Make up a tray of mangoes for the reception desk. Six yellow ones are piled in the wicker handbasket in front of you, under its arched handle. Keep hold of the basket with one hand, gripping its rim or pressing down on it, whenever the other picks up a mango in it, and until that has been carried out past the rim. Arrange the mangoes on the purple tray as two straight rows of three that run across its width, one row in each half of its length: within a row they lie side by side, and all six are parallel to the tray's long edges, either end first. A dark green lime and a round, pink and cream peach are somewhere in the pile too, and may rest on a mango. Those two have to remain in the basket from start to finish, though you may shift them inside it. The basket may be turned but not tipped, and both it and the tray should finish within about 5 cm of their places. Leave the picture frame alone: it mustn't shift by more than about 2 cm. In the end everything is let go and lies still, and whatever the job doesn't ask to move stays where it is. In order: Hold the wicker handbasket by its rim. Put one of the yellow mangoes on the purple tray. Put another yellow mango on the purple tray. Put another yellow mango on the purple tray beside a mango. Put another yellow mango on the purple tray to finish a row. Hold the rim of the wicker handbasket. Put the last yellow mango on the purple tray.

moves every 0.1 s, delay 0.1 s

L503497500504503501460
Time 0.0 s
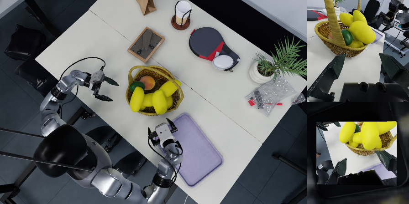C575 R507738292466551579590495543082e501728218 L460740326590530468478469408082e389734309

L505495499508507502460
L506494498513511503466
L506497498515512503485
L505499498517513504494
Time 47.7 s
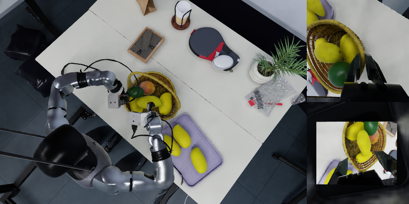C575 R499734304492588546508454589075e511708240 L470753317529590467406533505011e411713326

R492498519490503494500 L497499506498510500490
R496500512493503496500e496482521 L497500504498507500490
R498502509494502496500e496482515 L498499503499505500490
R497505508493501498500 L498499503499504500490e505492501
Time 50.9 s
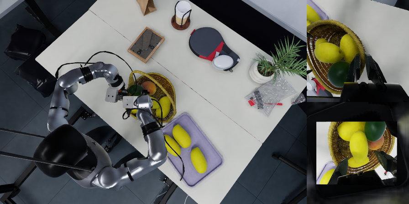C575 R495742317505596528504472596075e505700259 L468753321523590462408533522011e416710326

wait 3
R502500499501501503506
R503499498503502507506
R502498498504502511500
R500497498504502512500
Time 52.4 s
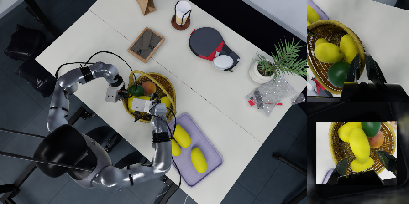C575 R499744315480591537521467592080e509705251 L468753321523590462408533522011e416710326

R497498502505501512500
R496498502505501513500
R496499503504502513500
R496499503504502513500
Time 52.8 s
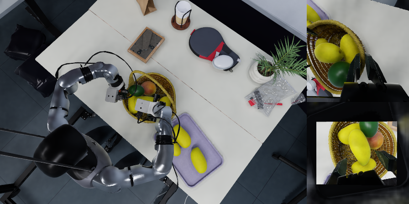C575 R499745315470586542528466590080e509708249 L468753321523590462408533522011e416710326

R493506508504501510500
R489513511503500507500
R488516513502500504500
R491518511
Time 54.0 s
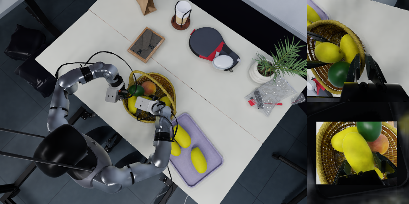C575 R495754321463580547534465587057e506714253 L468753321523590462408533522011e416710326

R497500500500499501460
R497500500500499501460
R497493497
R498487495
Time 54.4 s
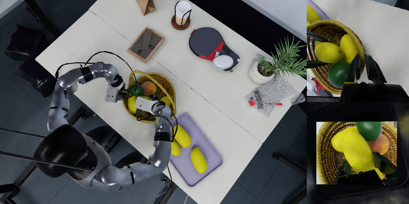C575 R495753320462580546534465587056e507714252 L468753321523590462408533522011e416710326

R500480489500503499490
R504475486502506498490
R504480490503505498490
R499488499503502500490
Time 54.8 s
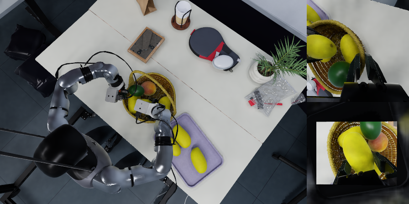C575 R496750316465582545535467587056e509712248 L468753321523590462408533522011e416710326

R499494503
R502495503
R502495503
R502495503
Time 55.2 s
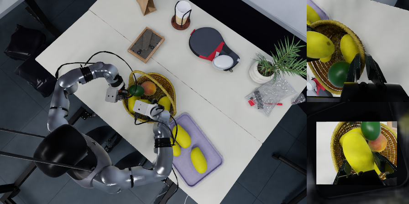C575 R495748315465581547536466587056e509711247 L468753321523590462408533522011e416710326

R502496502
R502497501
R501498501
hold
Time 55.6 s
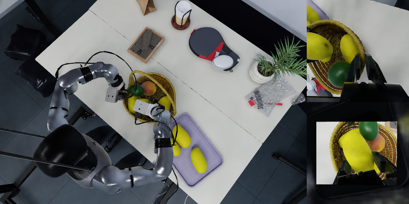C575 R495747315466581548537465586056e509711246 L468753321523590462408533522011e416710326

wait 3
R504496488499502499490
R507492476499505498490
R511489466498508497490
R508490464497508498490
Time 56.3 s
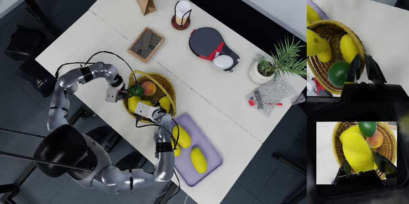C575 R498744310470582549540464584056e510708241 L468753321523590462408533522011e416710326

R508491468496508499490
R514491470495510500490
R519492470495511501490
R525492468494513501490
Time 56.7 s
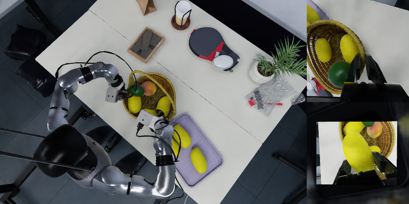C575 R504740299479584549549466580056e511703230 L468753321523590462408533522011e416710326

R514497480496508501490
R518498483496508499490
R524501480495510498490
R535500475494513497490
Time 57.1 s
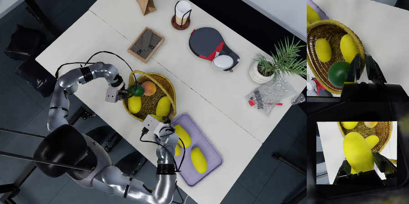C575 R511737291485586548558468575056e509699224 L468753321523590462408533522011e416710326

R523501483496509499490
R524503484497508496490
R530504482497510494490
R537505479497512491490
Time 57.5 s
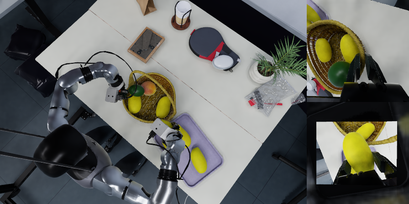C575 R520736285494588546565468569056e508697220 L468753321523590462408533522011e416710326

R540507479497511490490
R541510478496511489490
R541510478496511488490
R540511478496511488490
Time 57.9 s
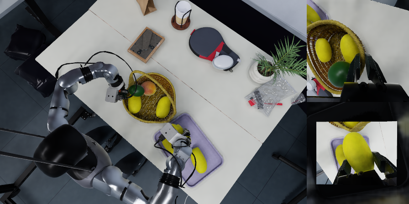C575 R533736279510589545570461560056e507696217 L468753321523590462408533522011e416710326

R541512477496510489490
R542513477496510489490
R531510482497508492490
R529513483496507493490
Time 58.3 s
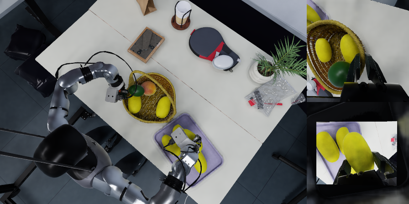C575 R545738274525587542571454553056e506696217 L468753321523590462408533522011e416710326

R532516481496507493490
R536519478496509493490
R528515481496507495490
R523515485496505497490
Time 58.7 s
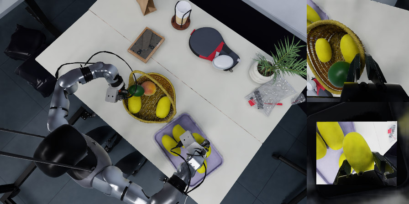C575 R556742269536585538571448547056e507699218 L468753321523590462408533522011e416710326

R520516486496503497490
R519517487497502498490
R516515486497502498490e502513504
R513513487496502499490
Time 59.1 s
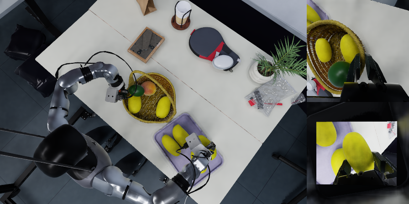C575 R562746266540584536572447545056e508702221 L468753321523590462408533522011e416710326

R511509489497502499490
R511504491498502498490
R508507491
R508507491497501499490
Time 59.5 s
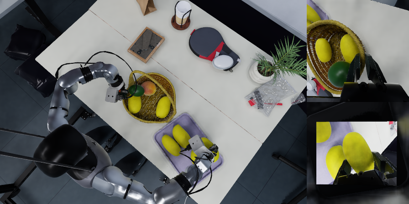C575 R566749265541584535572447544056e509705222 L468753321523590462408533522011e416710326

R508507492
R506506493
R503505492497501500490
R501505493497501500490
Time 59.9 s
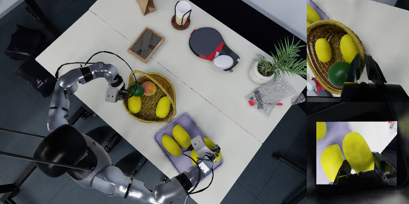C575 R568749264542584535572446544056e509706224 L468753321523590462408533522011e416710326

R500505493497500500490
R500505493497500500490
R500505493497500500490
R501504493
R501503495
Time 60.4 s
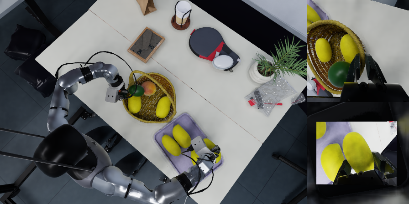C575 R568750263542584534572447545056e509706224 L468753321523590462408533522011e416710326

R501502497
hold
hold
hold
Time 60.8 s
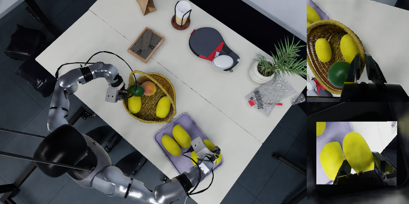C575 R568750262542585533572447545056e509706224 L468753321523590462408533522011e416710326

hold
R501505501501499497490
R502510501502499494490
R504513502503498493490
R506510503503498494490
R507508503503499495490
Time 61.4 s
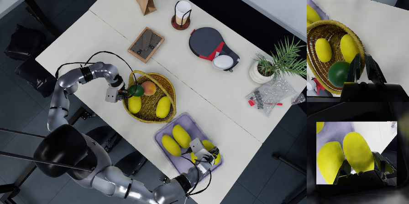C575 R569754263546582535568442545056e509708223 L468753321523590462408533522011e416710326

R504505502502499496490
R503505501
R503506502
R504507501
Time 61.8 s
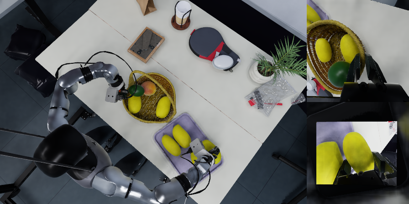C575 R570756263549579537565438544056e509710224 L468753321523590462408533522011e416710326

R503508501
R502508501
R501506500498500501514
R499504500498500501508
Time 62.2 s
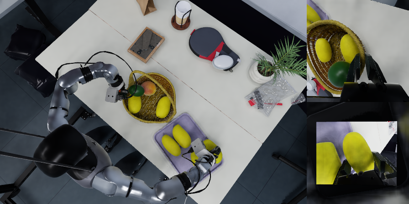C575 R572758264550578538565437544056e509711226 L468753321523590462408533522011e416710326

R498503500499500501506
R497505500
R497505499
R497505499
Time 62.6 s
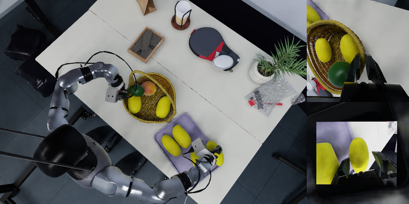C575 R572758264551577537564437543064e510711227 L468753321523590462408533522011e416710326

R497505499
R498504499
R498503499
R499503499
R499503499
R499503499
R498503500
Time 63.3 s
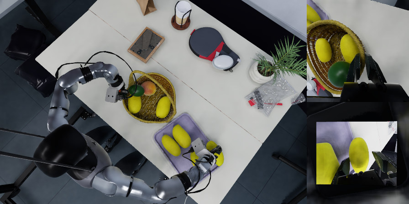C575 R572758264551577537564437543063e510711226 L468753321523590462408533522011e416710326

R498503500
R494496497
R490488493
R484479490500501506500
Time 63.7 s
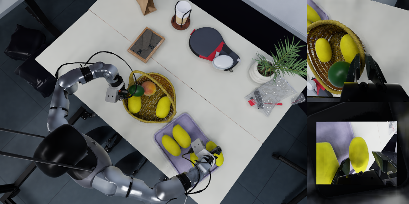C575 R571758262550579536565439545063e509710225 L468753321523590462408533522011e416710326

R482470493503503510500
R481467491504505515519
R479469487504506518519
R479475486504506519510
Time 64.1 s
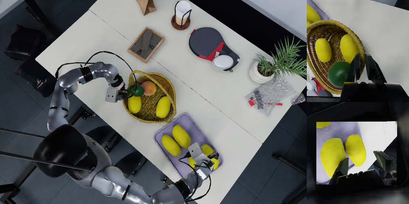C575 R564751256539587531575451545075e507704218 L468753321523590462408533522011e416710326

R482478487504507518500
R488485492504505513500
R491489494504506511500
R493491495503506510500
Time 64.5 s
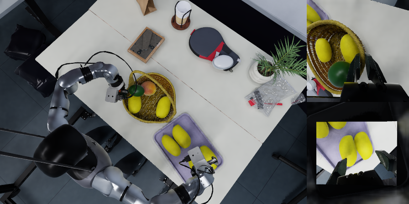C575 R557748250521593529587468539081e506700215 L468753321523590462408533522011e416710326

R493492494503506510500
R496493496503505507500
R498495500504504506500
R499497501503504506500
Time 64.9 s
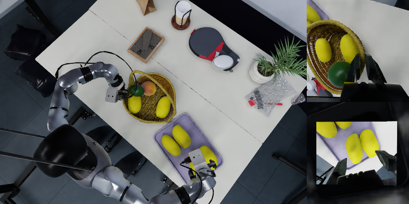C575 R553748248510595528592480534081e506700215 L468753321523590462408533522011e416710326

R500499502503505506500
R500499502503505506500
R500499502503504506500
R501497503503503503500
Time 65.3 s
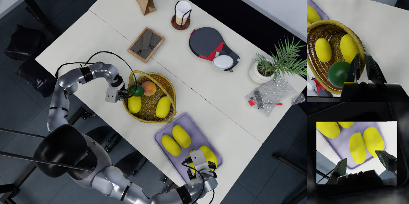C575 R552750247502596528595489530081e507701217 L468753321523590462408533522011e416710326

R503495503503502500500
R504494503503501499500
R504494503503501499500
R504494503503501498500
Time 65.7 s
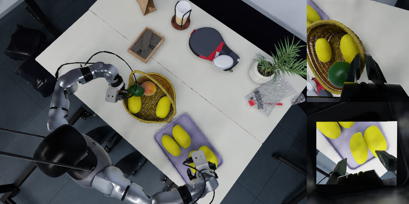C575 R551751247499596528595492529081e507702218 L468753321523590462408533522011e416710326

R503494504503501498500
R503494504503501498500
R502496502
R502497501
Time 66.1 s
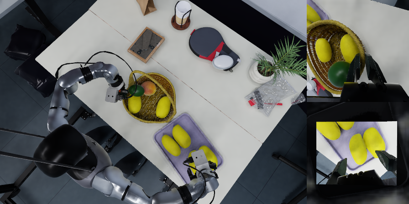C575 R552750247500595530595491528081e507702218 L468753321523590462408533522011e416710326

R501498500
hold
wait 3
R498501499497503499500
R496501498495506497500
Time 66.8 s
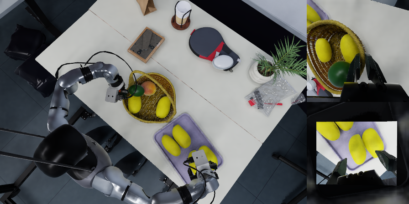C575 R552749247502595530596489527081e507701217 L468753321523590462408533522011e416710326

R494504498493508497500
R493507498492509497500
R495509498492509497500
R495510496492510497500
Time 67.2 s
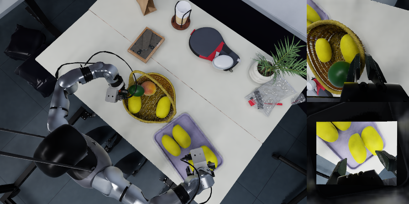C575 R551749247509597524597486519081e506699215 L468753321523590462408533522011e416710326

R497511495491510497500
R498511495491510496500
R501519496493507497500
R502526498495504497500
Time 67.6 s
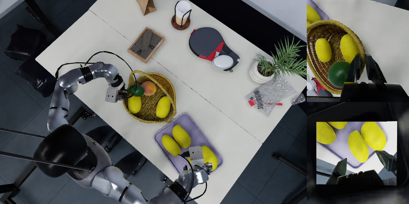C575 R550752246514598515598484509081e506698215 L468753321523590462408533522011e416710326

R503530498496502498500
R505527496497501498500
R504519497
R504514497
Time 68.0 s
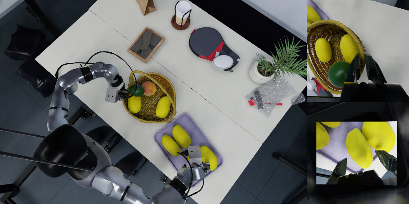C575 R550761247516598512598483506081e507702216 L468753321523590462408533522011e416710326

R503512498
R502510498
R501506497
R501503497498499500460
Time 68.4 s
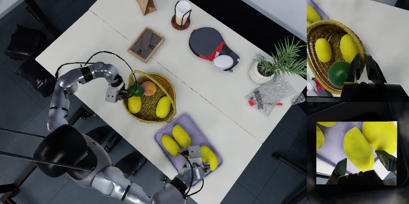C575 R551763247517598512598482506081e507704217 L468753321523590462408533522011e416710326

R500503497498499500460
R500503497498499500460
R499503499498499500460
R499503499498499500460
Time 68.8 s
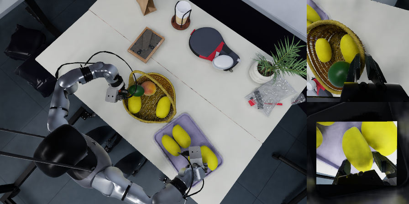C575 R552763246517598512598482506058e507704217 L468753321523590462408533522011e416710326

R499503499498500501460
R500501500499496501490
R502500500499492501490
R504499500500488500490
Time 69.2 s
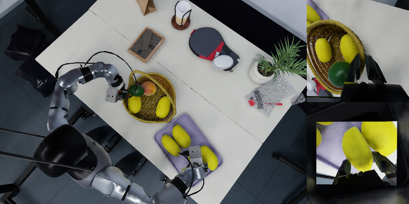C575 R552764246517598511598482509058e507705218 L468753321523590462408533522011e416710326

R505498501500486500490
R506498501500486500490
R506498502500486499490
R507499502500486499490
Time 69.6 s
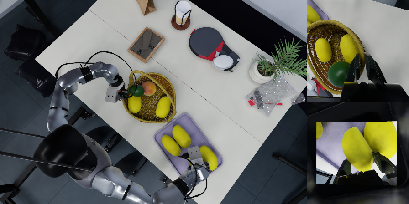C575 R553764247514598513596484525058e508706219 L468753321523590462408533522011e416710326

R507500502500486499490
R507501502500487499490
R507502500500488499490
R505501499500493499514
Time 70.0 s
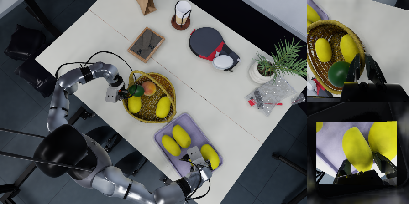C575 R555764248512598515590483540058e509707221 L468753321523590462408533522011e416710326

R503501498500497499512
R500500499500500500510
hold
R501498501
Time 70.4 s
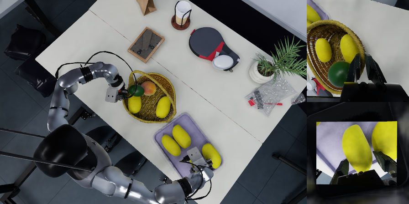C575 R556764248511598515588483544068e509708223 L468753321523590462408533522011e416710326

R501498500
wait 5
R499491500
R498482498
R491474503
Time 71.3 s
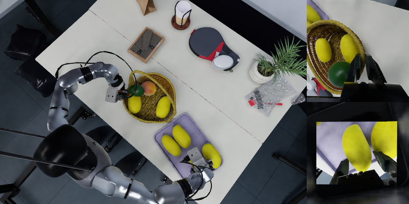C575 R556762247512598515588483544068e509707222 L468753321523590462408533522011e416710326

R485470509
R476473520502500501500
R472477525503501500500 L500500499
R471483526504502501500
